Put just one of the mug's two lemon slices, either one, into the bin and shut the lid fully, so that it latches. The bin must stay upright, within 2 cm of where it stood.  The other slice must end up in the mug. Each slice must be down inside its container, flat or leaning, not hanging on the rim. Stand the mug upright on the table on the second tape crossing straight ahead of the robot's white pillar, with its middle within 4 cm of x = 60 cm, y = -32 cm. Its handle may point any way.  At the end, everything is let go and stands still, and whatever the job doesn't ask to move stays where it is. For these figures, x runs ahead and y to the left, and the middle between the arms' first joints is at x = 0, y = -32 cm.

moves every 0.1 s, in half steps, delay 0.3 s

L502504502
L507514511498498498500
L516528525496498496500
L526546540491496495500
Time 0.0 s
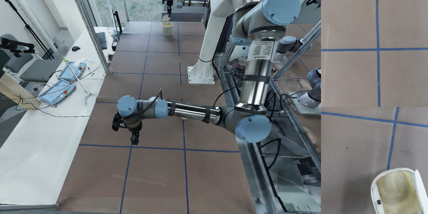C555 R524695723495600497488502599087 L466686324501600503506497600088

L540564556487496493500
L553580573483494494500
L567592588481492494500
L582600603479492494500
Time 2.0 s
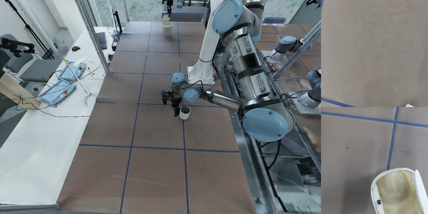C555 R524695723495600497488502599087 L529719388499599488482512598088

L588460582516482498500
L571464566514486499500
L551474547510490497500
L533482529506494499500
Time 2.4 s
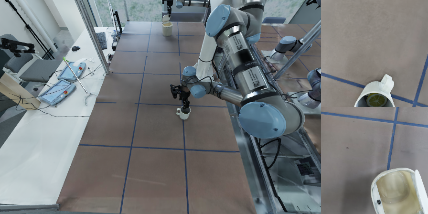C555 R524695723495600497488502599087 L541715400499600495475505597088

L518490516
L509494509
L504496504
L502498502
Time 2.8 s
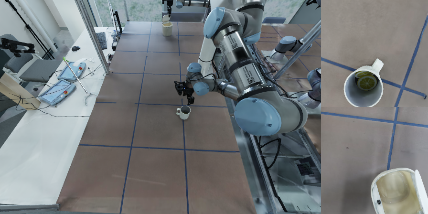C555 R524695723495600497488502599087 L548712406500600500470500595088

hold
hold
hold
hold
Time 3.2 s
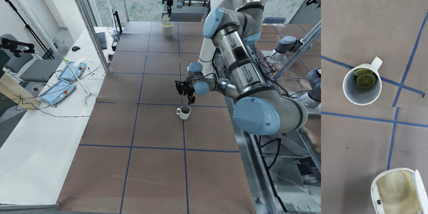C555 R524695723495600497488502599087 L549711407499600500470500595088

R500490500500500500480 L504508496497500512500
R500480500500500500480 L509516491492500525500
R500470500500500500460 L513524487488500537500
R498462498500500500460 L515528485486500546500
R498458498500500500460 L517530484485500550500
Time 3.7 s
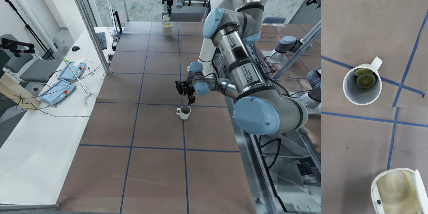C555 R525695723495600497488502599087 L549712407498600499470500595088

R498458498500500500460 L517530484485500554500
R498466498500500500471 L517530484485502554500
R500476498500500500479 L517530484485502556500
R500486500500500500488 L517530486485502556500
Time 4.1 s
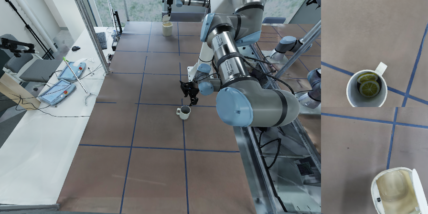C555 R525691723496600497488502599047 L551716404479597492469501595088

R500492500 L519532486485502556500
R498496500 L517532488483502558500
L517534492483504558500
L514534495484504560500
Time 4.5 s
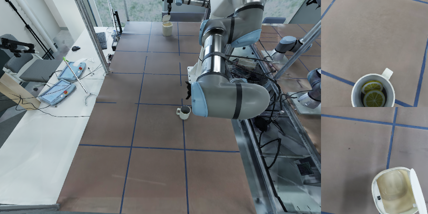C555 R525688723496600497488502599026 L553719402460590486468501595088

L509536493482504560500
L506536495482502560500
L502536498482502560500
L496536500481502558500
